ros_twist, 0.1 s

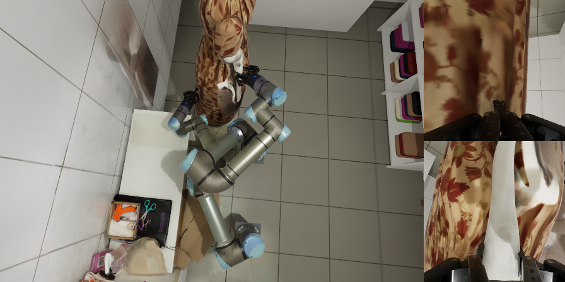R 163 -637 391, 57 -67 -47, 72 69 -10, 40. L 411 -631 107, -34 -91 -24, 94 -35 0, 0. Camera 250 -13 1454, 2 -20 -98, -100 -10 0

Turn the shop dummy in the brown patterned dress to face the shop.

right_twist: {linear: {x: 0.000, y: 0.000, z: 0.000}, angular: {x: 0.00, y: 0.00, z: 0.00}}
right_gripper: {position: 0.079}
left_twist: {linear: {x: 0.000, y: 0.000, z: 0.000}, angular: {x: 0.00, y: 0.00, z: 0.00}}
left_gripper: {position: 0.000}
